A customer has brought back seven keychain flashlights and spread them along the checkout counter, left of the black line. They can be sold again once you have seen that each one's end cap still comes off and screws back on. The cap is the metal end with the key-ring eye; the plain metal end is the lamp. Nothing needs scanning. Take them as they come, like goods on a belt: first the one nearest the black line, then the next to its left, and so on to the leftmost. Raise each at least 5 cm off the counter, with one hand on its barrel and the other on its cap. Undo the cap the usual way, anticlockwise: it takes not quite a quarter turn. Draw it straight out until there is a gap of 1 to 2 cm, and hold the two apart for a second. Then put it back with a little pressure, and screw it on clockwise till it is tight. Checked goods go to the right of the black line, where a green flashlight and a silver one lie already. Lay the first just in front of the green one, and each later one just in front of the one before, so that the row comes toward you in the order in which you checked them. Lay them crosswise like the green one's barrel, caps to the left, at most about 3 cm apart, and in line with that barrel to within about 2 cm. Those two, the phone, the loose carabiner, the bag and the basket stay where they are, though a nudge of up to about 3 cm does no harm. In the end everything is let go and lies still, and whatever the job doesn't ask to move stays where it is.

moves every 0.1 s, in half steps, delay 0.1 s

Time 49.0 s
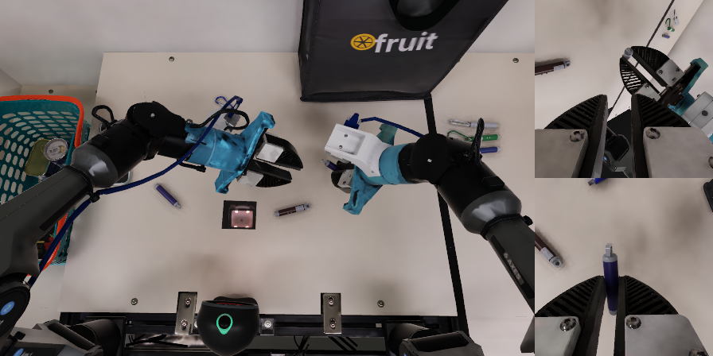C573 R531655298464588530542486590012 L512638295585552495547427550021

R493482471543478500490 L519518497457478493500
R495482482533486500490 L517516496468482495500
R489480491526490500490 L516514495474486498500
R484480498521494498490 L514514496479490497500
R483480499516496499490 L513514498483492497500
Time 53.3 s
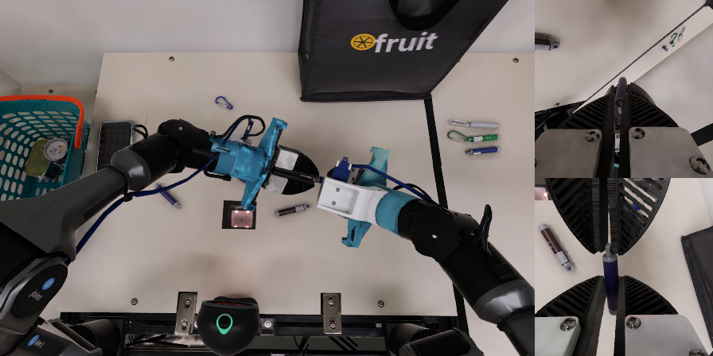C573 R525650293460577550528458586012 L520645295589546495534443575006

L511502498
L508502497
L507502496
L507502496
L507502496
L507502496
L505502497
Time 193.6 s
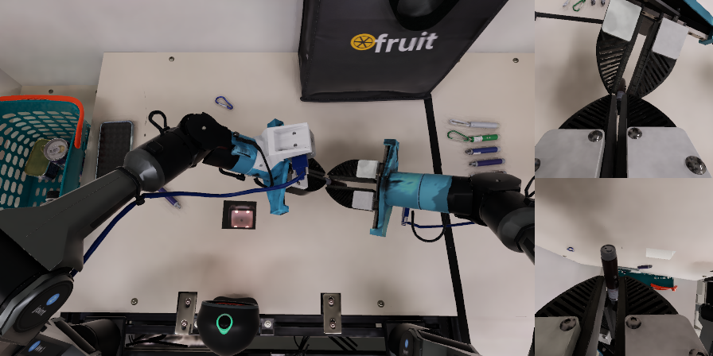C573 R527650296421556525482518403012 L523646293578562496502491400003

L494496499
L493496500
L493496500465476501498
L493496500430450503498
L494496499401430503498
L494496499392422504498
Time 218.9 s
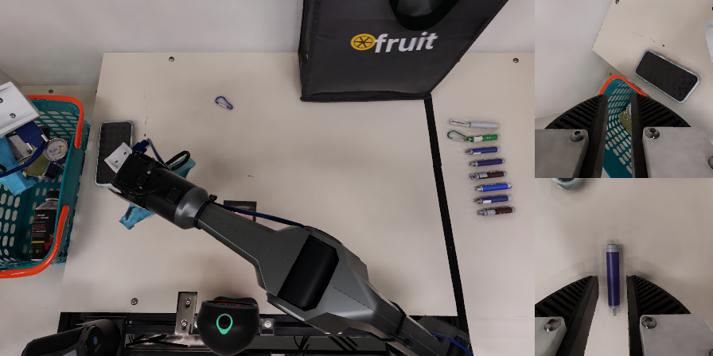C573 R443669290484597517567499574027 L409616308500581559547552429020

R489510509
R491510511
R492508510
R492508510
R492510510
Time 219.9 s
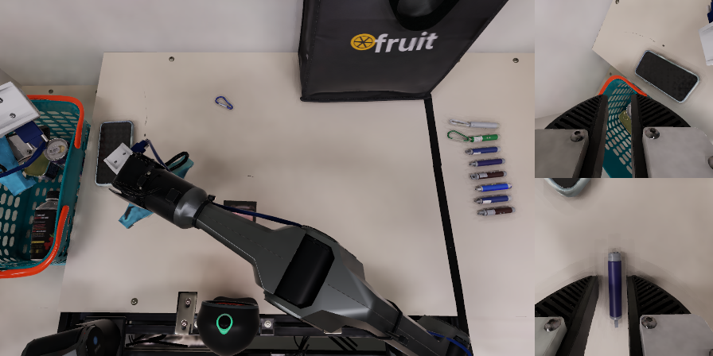C573 R442671291482597518567499574027 L409616308500581559547552429020

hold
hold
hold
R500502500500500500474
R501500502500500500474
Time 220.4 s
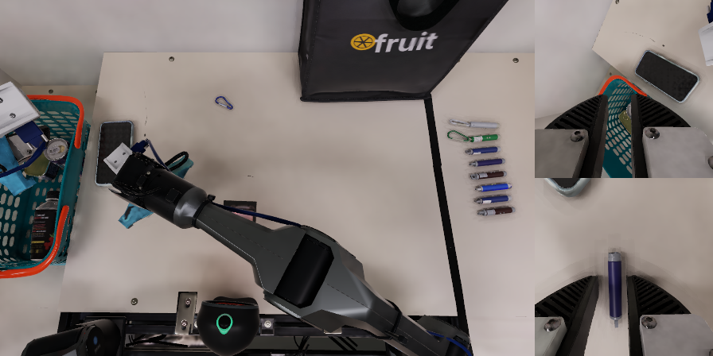C573 R442671291482597518567499574020 L409616308500581559547552429020

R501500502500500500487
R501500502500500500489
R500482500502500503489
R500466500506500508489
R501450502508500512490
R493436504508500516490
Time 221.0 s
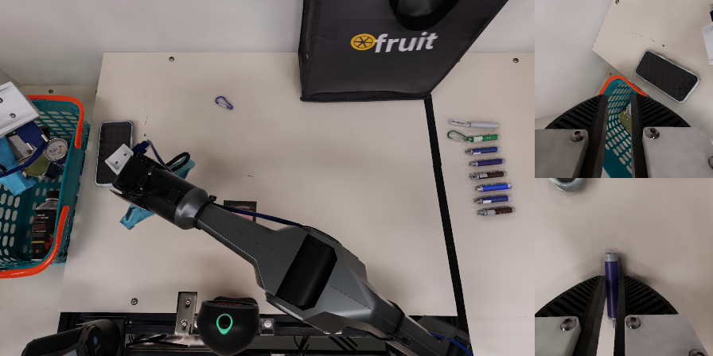C573 R443670290482597517567499574012 L409616308500581559547552429020

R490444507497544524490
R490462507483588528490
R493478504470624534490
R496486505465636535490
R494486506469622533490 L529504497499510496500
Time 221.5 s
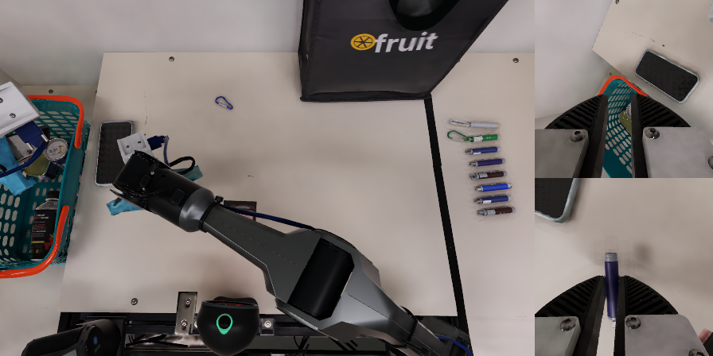C573 R442664292479596520595516526012 L409616308500581559547552429020

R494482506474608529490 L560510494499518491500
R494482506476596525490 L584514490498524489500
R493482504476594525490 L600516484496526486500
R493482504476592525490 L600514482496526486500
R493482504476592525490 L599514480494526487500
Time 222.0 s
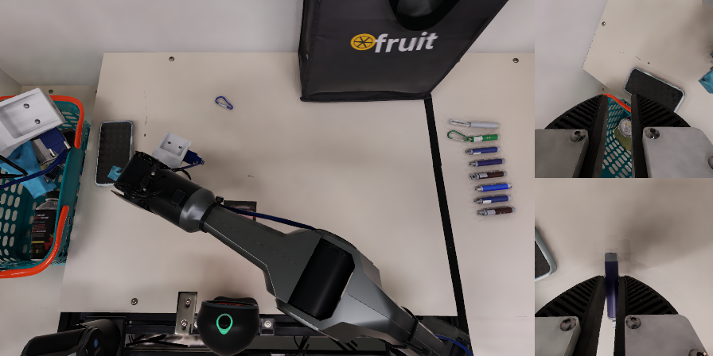C573 R442664293479596519588527460012 L420618307511581557541549423020

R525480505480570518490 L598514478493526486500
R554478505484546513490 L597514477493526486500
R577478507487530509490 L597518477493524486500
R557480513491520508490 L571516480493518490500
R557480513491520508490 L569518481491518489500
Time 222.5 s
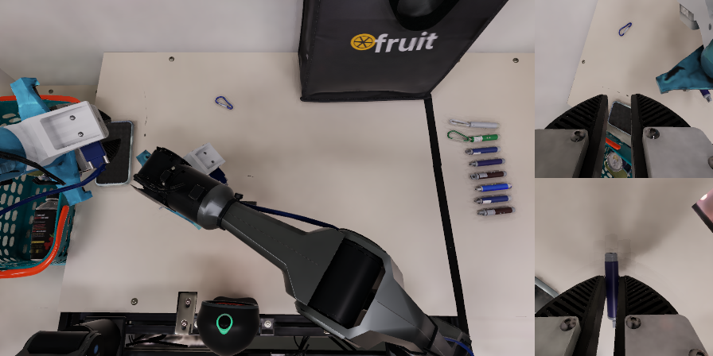C573 R452663292480597515563524427012 L438619305526581552531544416020

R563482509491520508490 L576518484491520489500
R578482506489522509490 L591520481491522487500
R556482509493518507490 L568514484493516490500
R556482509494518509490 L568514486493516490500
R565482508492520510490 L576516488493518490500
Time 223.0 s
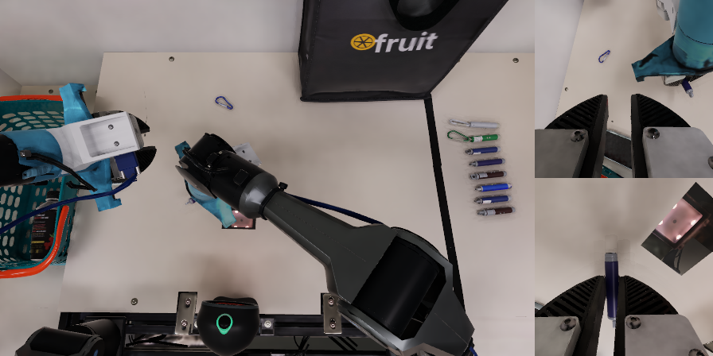C573 R466662293480597510553519418012 L452622302537581545523539411020

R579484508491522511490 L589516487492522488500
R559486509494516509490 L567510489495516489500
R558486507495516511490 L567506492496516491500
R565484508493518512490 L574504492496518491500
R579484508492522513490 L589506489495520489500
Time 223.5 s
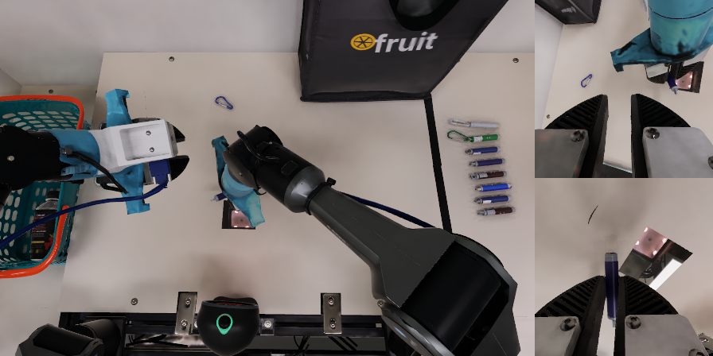C573 R480661293477597506542515411012 L466625299546581535514532406020

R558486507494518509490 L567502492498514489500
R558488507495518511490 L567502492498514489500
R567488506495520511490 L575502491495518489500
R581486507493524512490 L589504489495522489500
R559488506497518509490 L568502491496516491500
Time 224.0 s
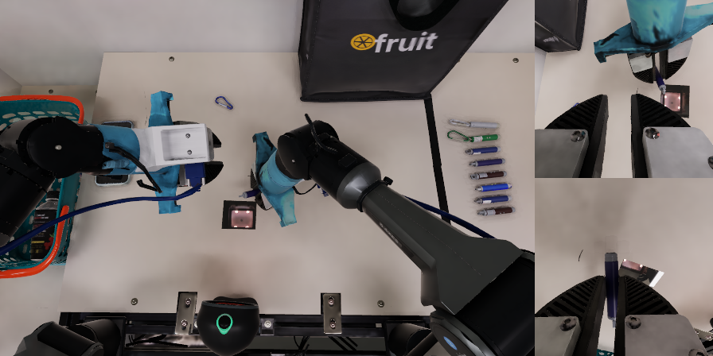C573 R495659293472596502529511405012 L480627297555580526505528404020

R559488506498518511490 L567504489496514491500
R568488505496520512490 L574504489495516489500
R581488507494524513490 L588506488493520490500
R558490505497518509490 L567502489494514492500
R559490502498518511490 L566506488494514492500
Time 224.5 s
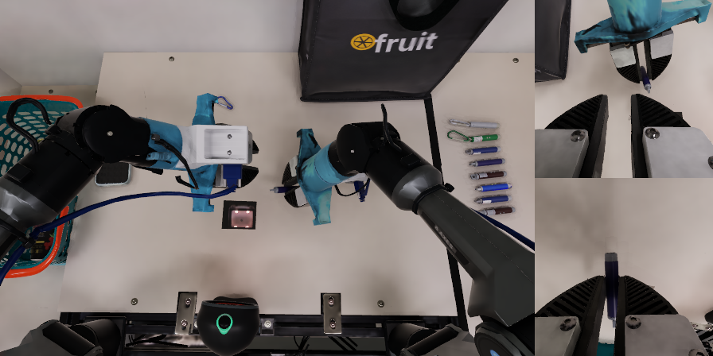C573 R511658295465594503513508401012 L496630296561578514494523403020

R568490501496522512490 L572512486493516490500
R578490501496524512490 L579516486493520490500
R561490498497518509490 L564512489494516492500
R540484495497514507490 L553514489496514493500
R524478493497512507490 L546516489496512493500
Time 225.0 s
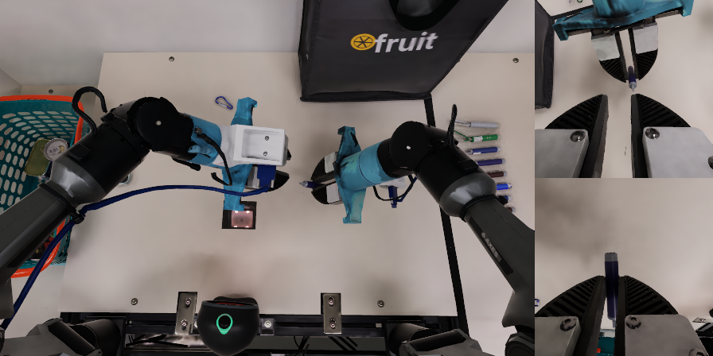C573 R522656296460591506500507400012 L507633295565576506486519403020

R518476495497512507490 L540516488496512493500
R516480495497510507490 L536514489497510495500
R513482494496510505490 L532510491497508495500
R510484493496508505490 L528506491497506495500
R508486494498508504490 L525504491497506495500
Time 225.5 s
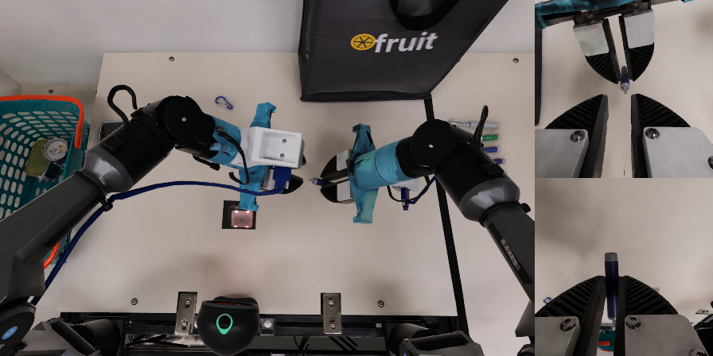C573 R526653295458590508494506400012 L513638294567575500481516403020

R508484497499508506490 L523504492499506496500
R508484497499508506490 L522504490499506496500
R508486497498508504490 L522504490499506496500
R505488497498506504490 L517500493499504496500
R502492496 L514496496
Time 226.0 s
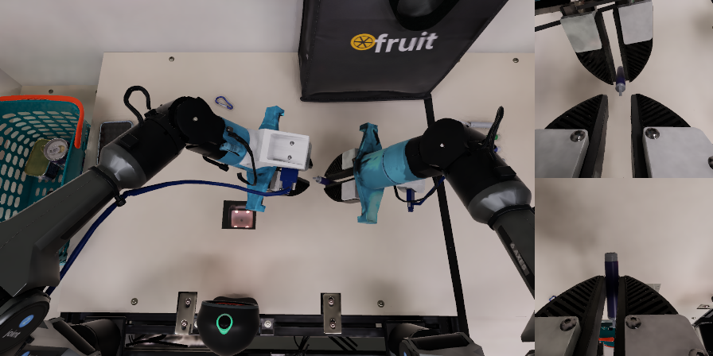C573 R527651295456589508491505401012 L516640293567574497479515403020

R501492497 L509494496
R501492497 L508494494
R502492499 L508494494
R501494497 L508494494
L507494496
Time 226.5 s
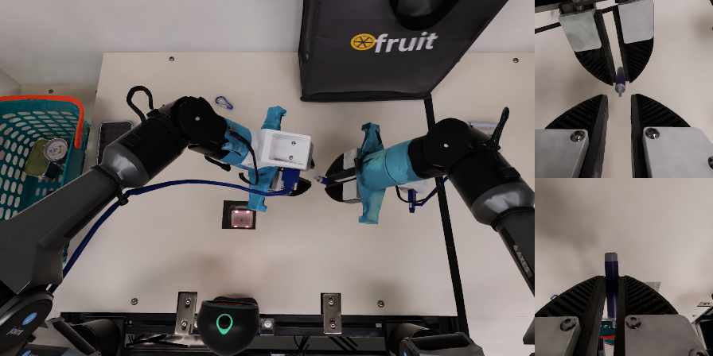C573 R527651295455589509490504401012 L517640293568573496478515403020

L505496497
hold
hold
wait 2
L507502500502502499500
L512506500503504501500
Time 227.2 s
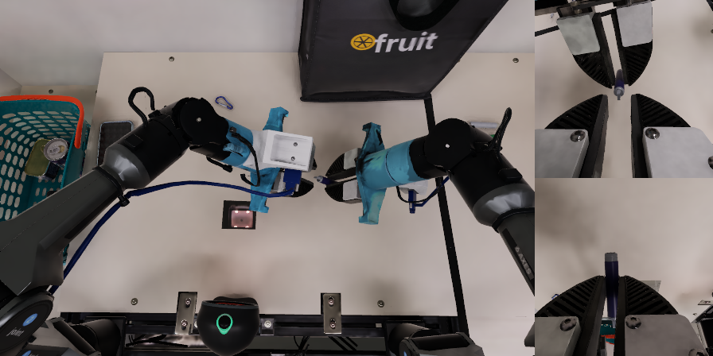C573 R527650295455589509489504401012 L517640293569573496478515404020

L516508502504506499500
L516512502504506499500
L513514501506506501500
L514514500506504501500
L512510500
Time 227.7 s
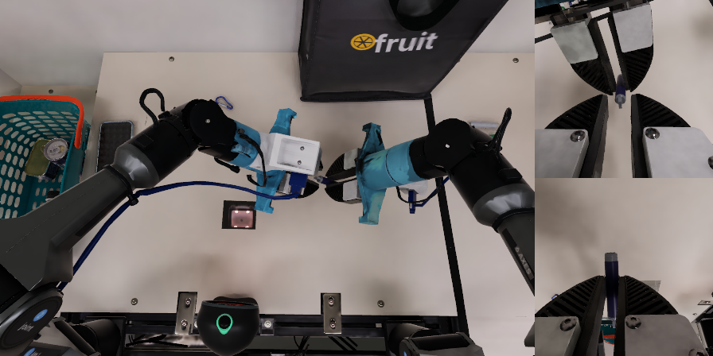C573 R527650295455589509489504401012 L520641292569572496474519405020

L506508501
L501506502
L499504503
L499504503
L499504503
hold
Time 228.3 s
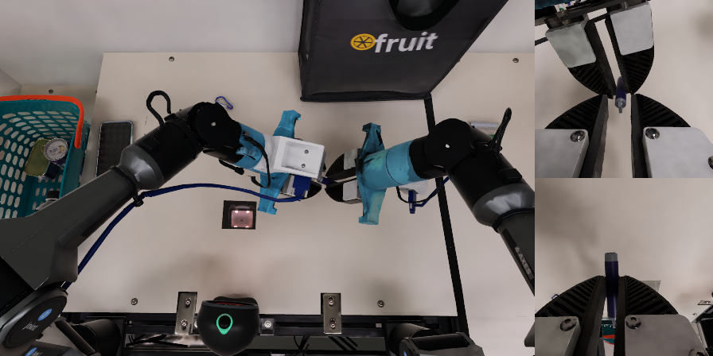C573 R527650295455589509489504401012 L521642292569573496474520406020

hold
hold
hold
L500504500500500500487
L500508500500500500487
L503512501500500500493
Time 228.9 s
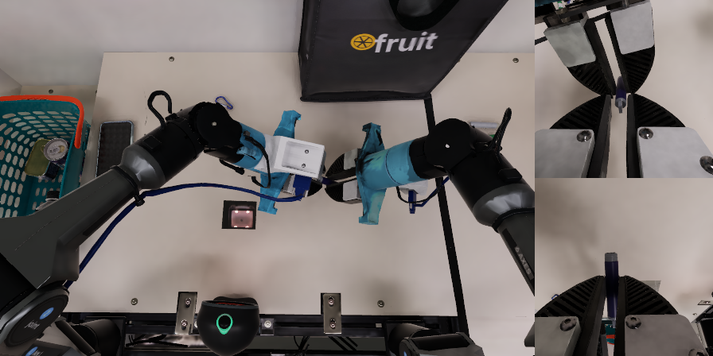C573 R527650295455589509489504401012 L521642293569573496473520406010

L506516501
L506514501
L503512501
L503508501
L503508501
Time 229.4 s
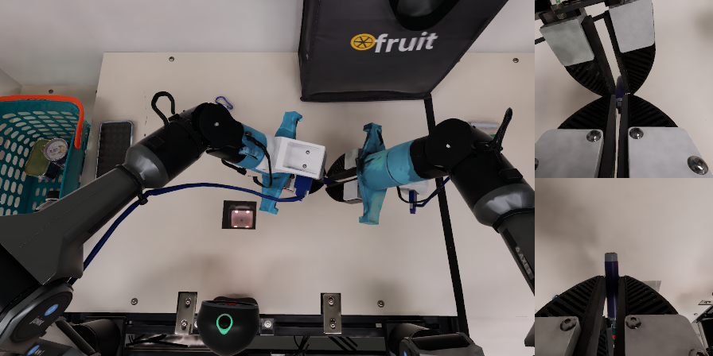C573 R528650295455589509488504401012 L522643293569572496473520406004

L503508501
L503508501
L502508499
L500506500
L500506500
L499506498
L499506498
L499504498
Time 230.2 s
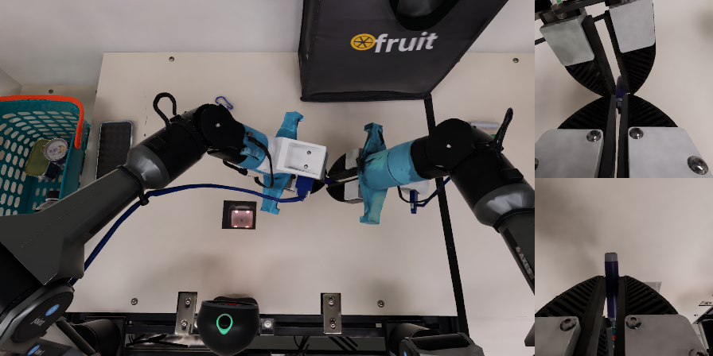C573 R528650295456589509488504401012 L523644293569572496474520406004

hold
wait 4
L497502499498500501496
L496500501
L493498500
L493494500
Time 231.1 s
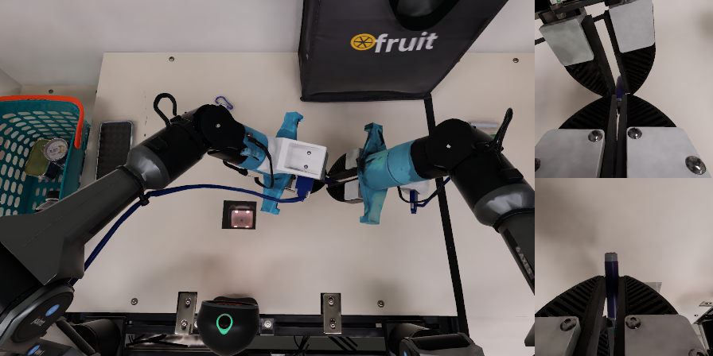C573 R528650295456589509488504401012 L523644293569572496474520406003

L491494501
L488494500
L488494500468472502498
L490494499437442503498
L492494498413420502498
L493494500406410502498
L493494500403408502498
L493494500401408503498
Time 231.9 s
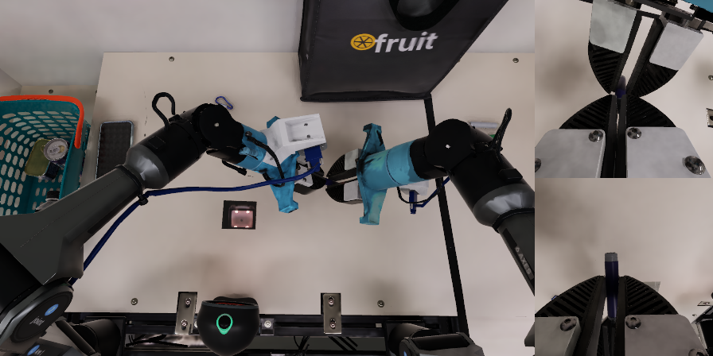C573 R528650295455589508489504401012 L522643293569572495517476404002

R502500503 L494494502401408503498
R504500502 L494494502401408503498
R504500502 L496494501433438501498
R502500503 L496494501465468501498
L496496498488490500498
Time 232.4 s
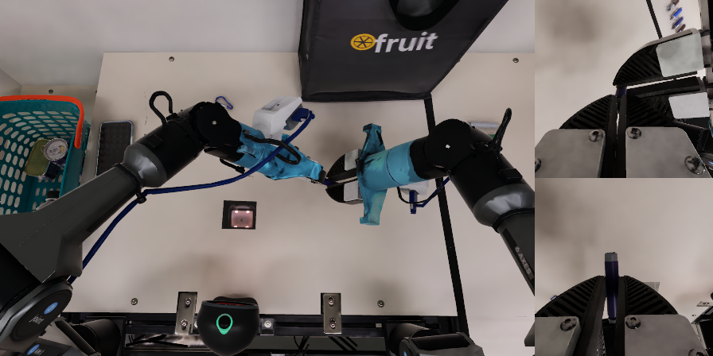C573 R528651295456589508490504401012 L522643293571570494562434457002

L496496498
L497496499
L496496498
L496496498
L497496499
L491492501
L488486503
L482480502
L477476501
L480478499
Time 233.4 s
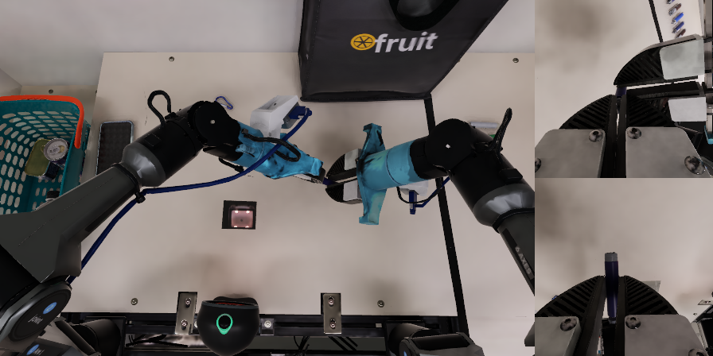C573 R528650295455589509488504401011 L522642294571570494563433462002

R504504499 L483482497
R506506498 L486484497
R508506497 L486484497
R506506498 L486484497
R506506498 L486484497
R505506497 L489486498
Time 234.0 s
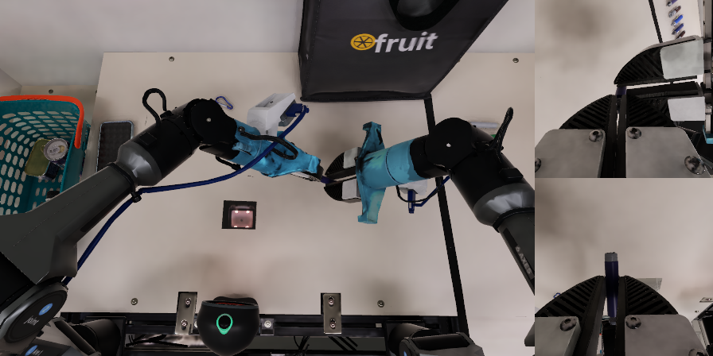C573 R527650295454588509488504401012 L521641294571570494564433462002

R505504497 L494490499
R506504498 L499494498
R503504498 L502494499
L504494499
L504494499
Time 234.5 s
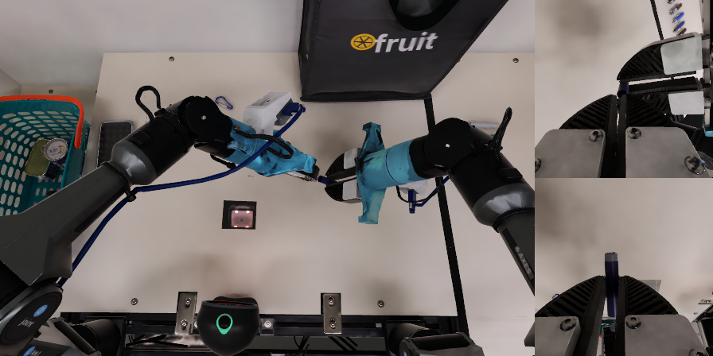C573 R527650295455589509489504401012 L519641294570571494564433461002

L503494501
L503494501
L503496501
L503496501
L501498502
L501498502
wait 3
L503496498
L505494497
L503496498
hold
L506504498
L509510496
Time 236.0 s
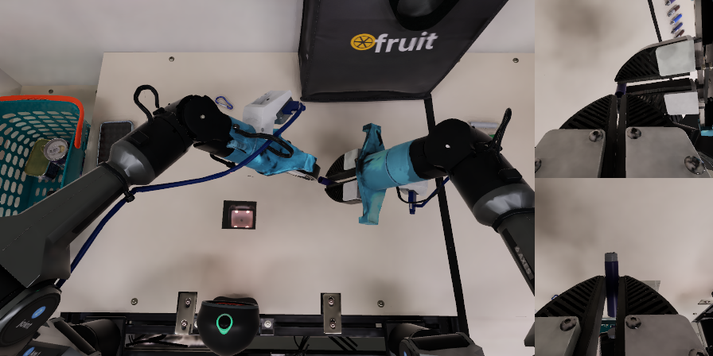C573 R527650295455589508489504401012 L519640294571571494563433461002

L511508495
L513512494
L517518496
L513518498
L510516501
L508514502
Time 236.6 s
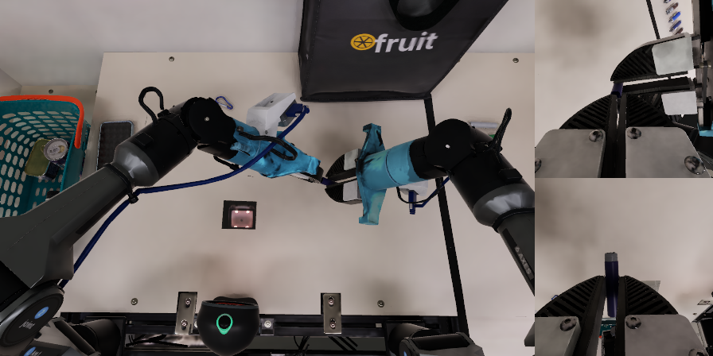C573 R528650295455589508489504401012 L521640293571570493563433461002

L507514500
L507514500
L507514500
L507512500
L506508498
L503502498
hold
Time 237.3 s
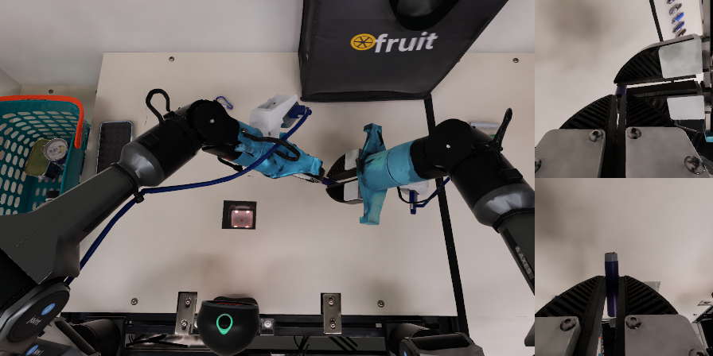C573 R528650295455589508489504401012 L522642294570571494564433461002

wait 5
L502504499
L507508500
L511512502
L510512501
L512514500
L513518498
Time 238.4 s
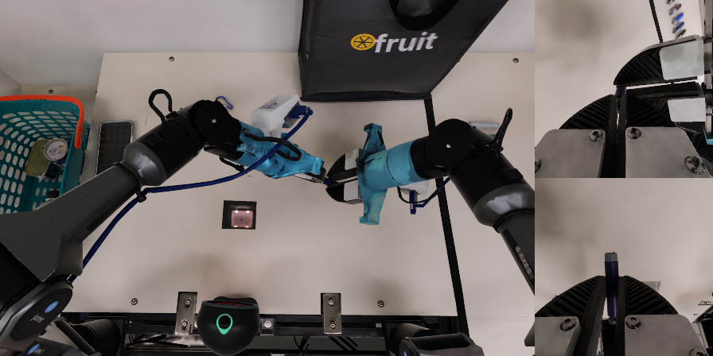C573 R528650295455589509488504401012 L522642294571570494563433462002

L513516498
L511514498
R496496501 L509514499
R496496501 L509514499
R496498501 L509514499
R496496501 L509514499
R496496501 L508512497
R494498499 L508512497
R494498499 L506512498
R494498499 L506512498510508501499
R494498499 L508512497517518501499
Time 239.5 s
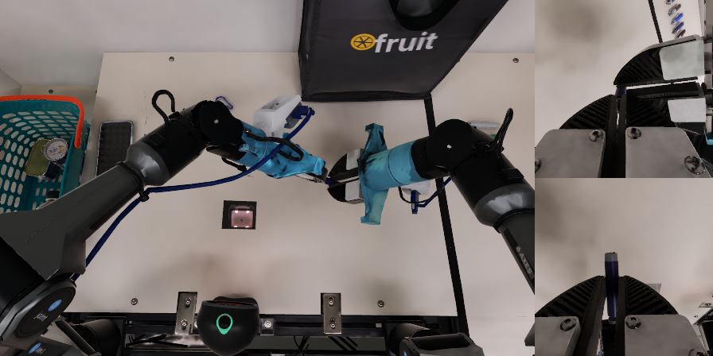C573 R529651295456589509488504401012 L523643294571570494563433461002

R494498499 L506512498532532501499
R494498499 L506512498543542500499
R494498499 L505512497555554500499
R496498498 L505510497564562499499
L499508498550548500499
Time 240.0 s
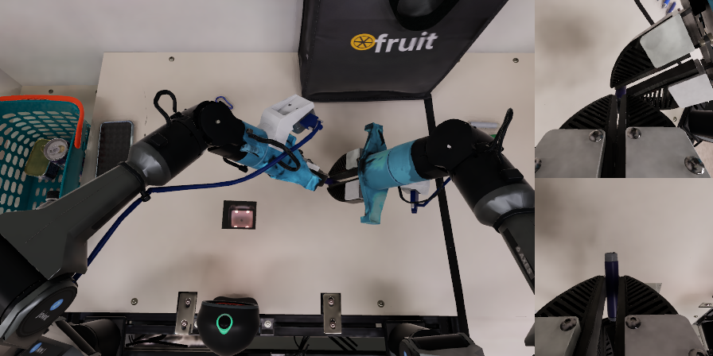C573 R529651295456589509489505401012 L523643294570571494547447430002

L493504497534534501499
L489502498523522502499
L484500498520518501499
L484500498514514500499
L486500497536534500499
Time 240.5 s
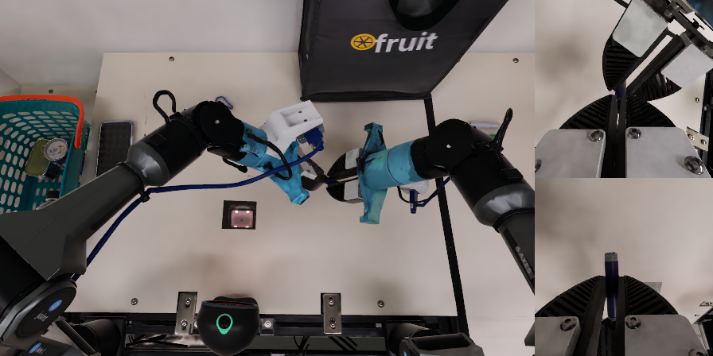C573 R528650295455589509488504401012 L523643293570571494529464411002

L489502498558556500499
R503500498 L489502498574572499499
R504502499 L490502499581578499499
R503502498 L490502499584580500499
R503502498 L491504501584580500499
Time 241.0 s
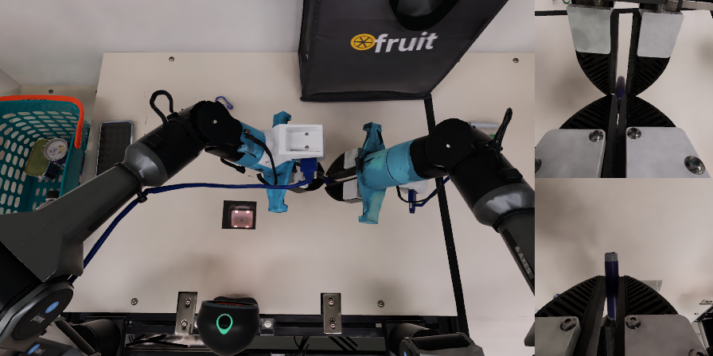C573 R527650296455589509488505401012 L522643293569572495482511402002

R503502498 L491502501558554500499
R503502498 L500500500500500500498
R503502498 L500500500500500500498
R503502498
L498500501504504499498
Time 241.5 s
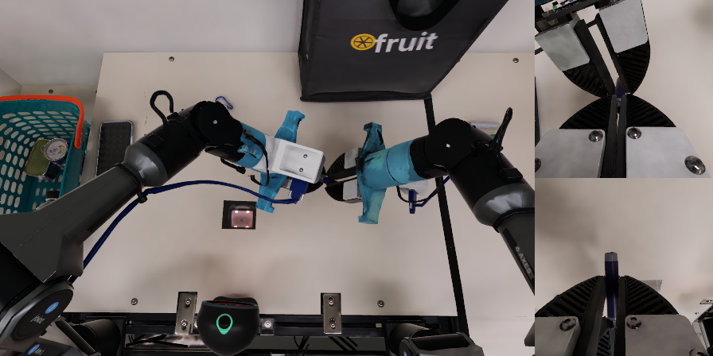C573 R528650295455589509488504401012 L522643293569572495466526410002

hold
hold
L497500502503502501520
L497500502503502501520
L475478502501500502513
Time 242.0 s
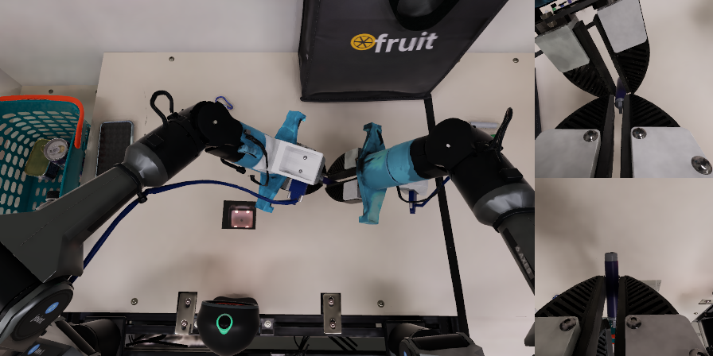C573 R527650295455589508489503401012 L522643293569572495465528411013

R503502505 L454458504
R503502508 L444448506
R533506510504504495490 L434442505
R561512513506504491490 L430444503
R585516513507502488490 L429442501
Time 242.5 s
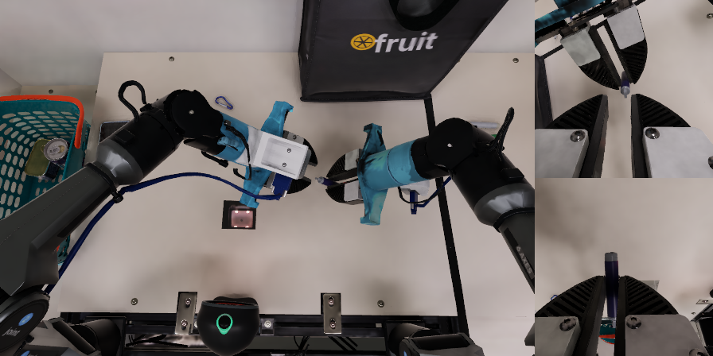C573 R529650295455589508489504401012 L515635293570571496465529411021

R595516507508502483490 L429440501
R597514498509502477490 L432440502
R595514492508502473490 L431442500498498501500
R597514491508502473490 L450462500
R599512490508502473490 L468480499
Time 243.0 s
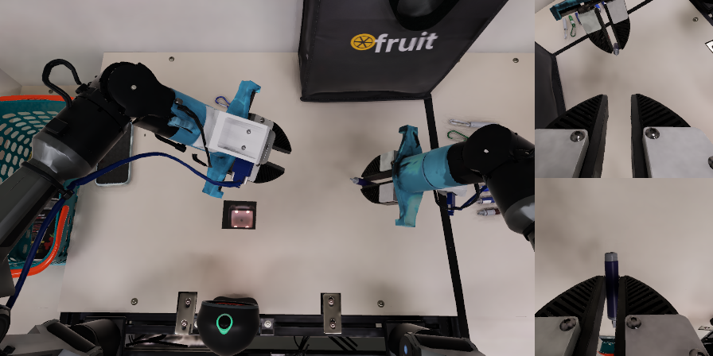C573 R549653295468594513489510401012 L503623295571571496466530411021

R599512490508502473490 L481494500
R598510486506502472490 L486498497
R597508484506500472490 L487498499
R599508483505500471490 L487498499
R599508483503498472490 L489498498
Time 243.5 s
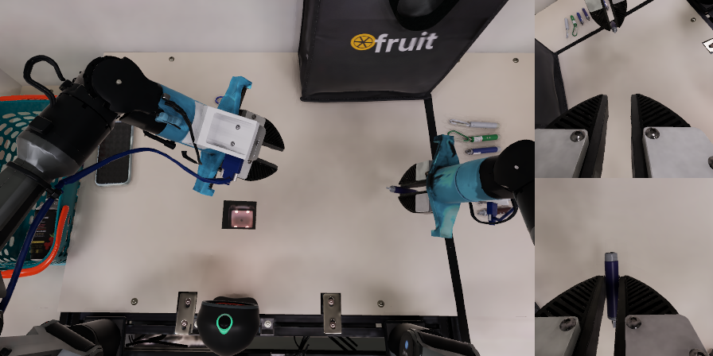C573 R565654292482597517490515402012 L502622294570571496465529411021

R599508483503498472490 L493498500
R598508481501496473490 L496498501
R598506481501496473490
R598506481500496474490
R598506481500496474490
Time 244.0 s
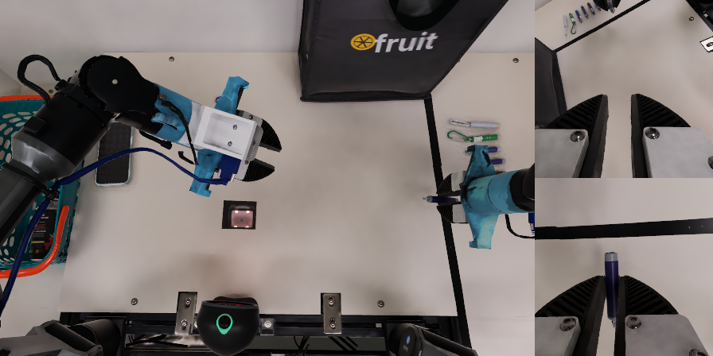C573 R584655288498599517494517402012 L501622294570572496465528411021

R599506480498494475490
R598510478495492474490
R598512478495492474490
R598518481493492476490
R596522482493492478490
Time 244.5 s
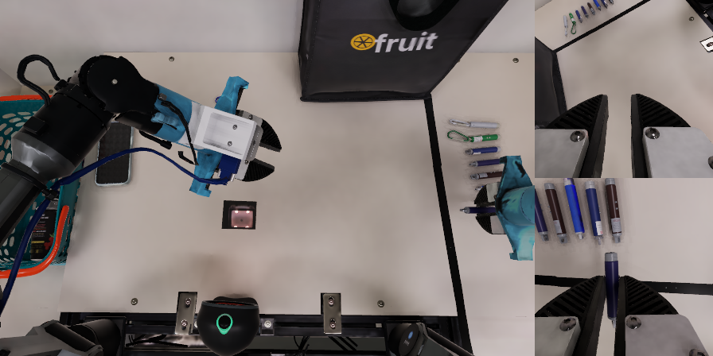C573 R602656283513598515500515401012 L501622294570572496466528411021

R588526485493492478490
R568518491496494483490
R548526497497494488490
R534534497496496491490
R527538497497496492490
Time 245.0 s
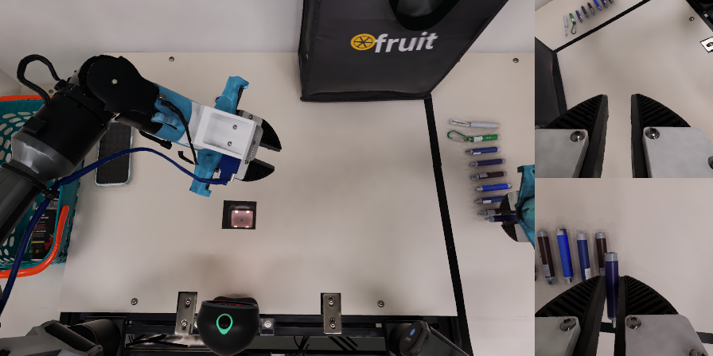C573 R614661281522597512506511401012 L501622294570572496466528411021

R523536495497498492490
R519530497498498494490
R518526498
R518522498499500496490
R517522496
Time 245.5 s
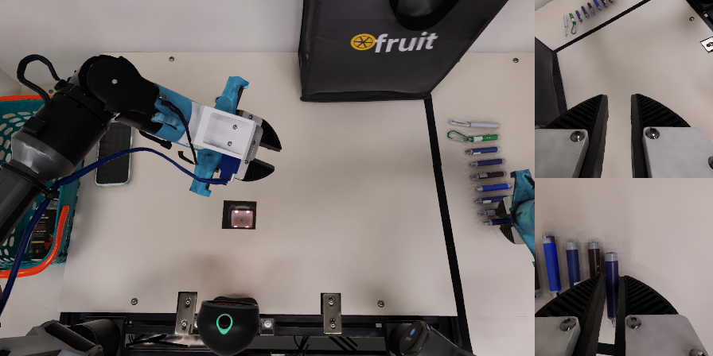C573 R617666280524596511509509401012 L501622294570572496466528411021

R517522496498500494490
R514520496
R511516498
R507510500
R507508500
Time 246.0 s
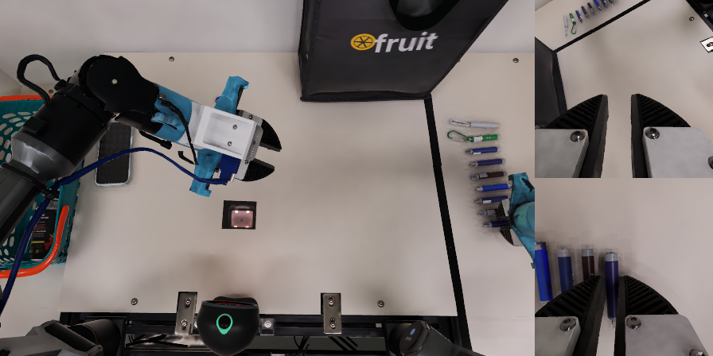C573 R618669280526596510509508401012 L501622294570572496466528411021

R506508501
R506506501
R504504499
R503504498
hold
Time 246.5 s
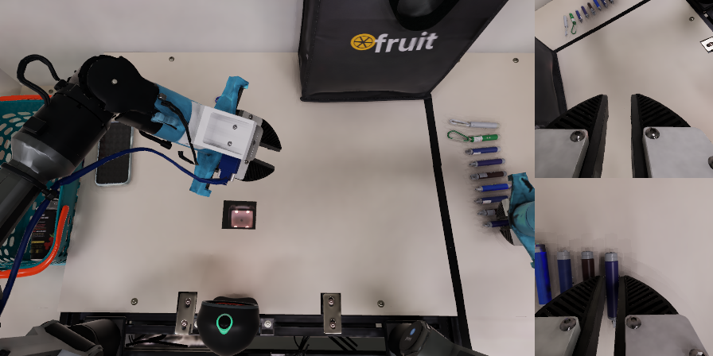C573 R619669280527596510510508401012 L501622294570572496466528411021

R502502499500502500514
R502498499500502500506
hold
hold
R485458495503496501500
